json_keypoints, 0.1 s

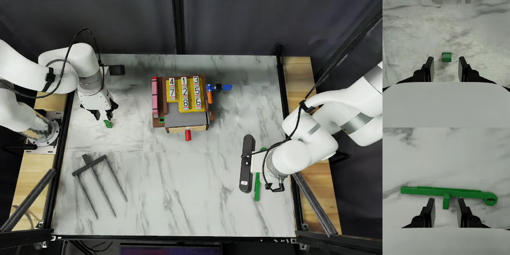R -164 -316 95, 2 1 -100, 99 -11 2, 31. L 45 275 86, -26 0 -97, 2 100 0, 38. Camera -317 -66 991, 33 1 -94, 1 -100 0
{"right": {"points": [-166.5, -317.4, 214.7, -189.9, -313.1, 94.3, -139.1, -318.8, 95.1]}, "left": {"points": [76.3, 275.2, 202.1, 45.8, 304.7, 86.1, 44.7, 246.3, 86.2]}}

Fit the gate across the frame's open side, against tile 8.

{"right": {"points": [-167.8, -332.3, 201.7, -193.2, -326.8, 81.7, -142.1, -336.6, 81.7]}, "left": {"points": [76.1, 275.5, 201.8, 45.7, 305.4, 85.8, 44.5, 246.2, 86.0]}}
